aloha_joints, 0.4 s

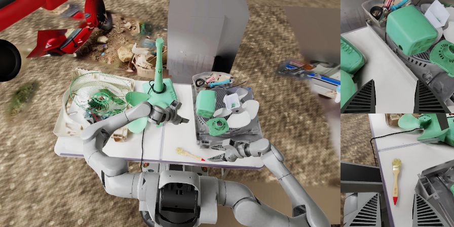R joints -137 -67 40 -133 29 -29 59, 316 -199 125, 17 62 -76, 96 -27 0, 68. L joints 32 48 57 -122 -118 52 58, 523 -8 174, 47 -39 -79, -55 -83 8, 85. Camera -179 27 1293, 54 3 -84, 8 -100 2
[0.562, 0.832, 0.991, -2.134, -2.063, 0.914, 1.008, 0.71, -2.389, -1.161, 0.690, -2.313, 0.499, -0.514, 1.031, 0.57]

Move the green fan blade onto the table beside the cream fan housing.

[0.529, 0.941, 1.050, -2.156, -2.112, 0.789, 1.029, 0.72, -2.402, -1.170, 0.699, -2.310, 0.510, -0.507, 1.020, 0.58]
